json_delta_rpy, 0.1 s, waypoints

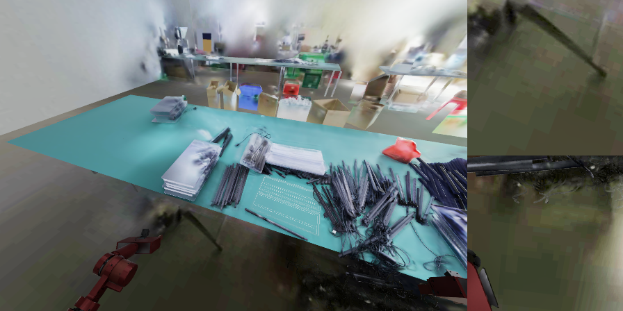R 330 -623 136, 19 -5 -98, -24 -97 0, 74. L 550 395 -26, 61 -1 -79, 1 -100 2, 74. Base. Head 0 40. Camera 222 -1 767, 77 1 -64, 1 -100 0

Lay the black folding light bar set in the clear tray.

{"right": {"position": {"x": 0.1, "y": -0.1, "z": -0.2}, "rotation": {"roll": 0.1, "pitch": -0.4, "yaw": -0.1}}, "left": {"position": {"x": 0.6, "y": -0.1, "z": 0.4}, "rotation": {"roll": 0.1, "pitch": -0.1, "yaw": 0.0}}, "base": {"forward": 9.8, "left": 0.6, "turn_left": 0.6}}
